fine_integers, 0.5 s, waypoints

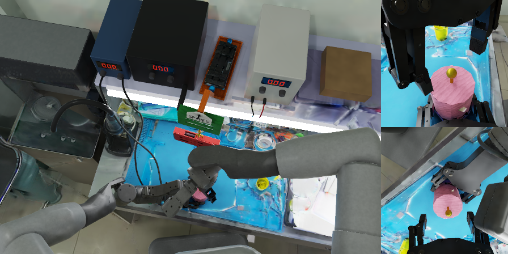R 314 -8 155, -1 2 -100, 78 62 1, 68. L 317 -6 67, 0 -93 -37, -100 0 0, 57. Camera 127 42 1163, 37 -3 -93, -8 -100 0
31355,-806,15494,-13594,-28164,-226,6792,31669,-623,6680,14885,-14775,10041,5716

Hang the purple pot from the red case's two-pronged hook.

33671,-9030,18994,-12853,-28331,-5605,6864,31851,-839,7280,15000,-14675,10004,4782
